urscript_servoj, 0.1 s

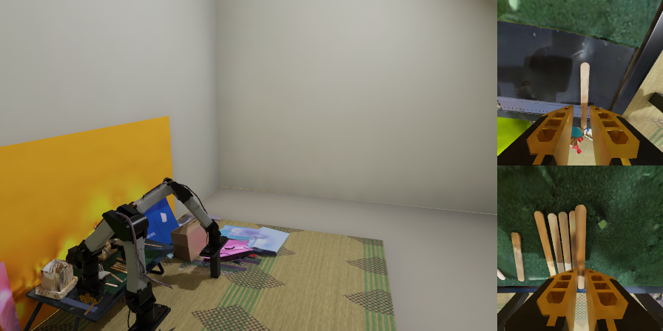R joints 51 125 99 -61 7 50, 286 11 39, 13 -4 -99, 0 -100 4, 8. L joints -7 90 46 -38 1 73, 271 277 15, 14 -4 -99, -97 -19 -13, 20. Camera -665 1167 855, 30 -92 -25, -95 -31 0
servoj([0.8851, 2.1769, 1.7215, -1.0656, 0.1307, 0.8812]) # right
rq_move(234) # right
servoj([-0.1226, 1.5703, 0.8007, -0.6600, 0.0249, 1.2686]) # left
rq_move(200) # left

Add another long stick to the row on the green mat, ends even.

servoj([0.8830, 2.1923, 1.6880, -1.0350, 0.1302, 0.8795]) # right
rq_move(242) # right
servoj([-0.1227, 1.6037, 0.7832, -0.6254, 0.0255, 1.2675]) # left
rq_move(201) # left
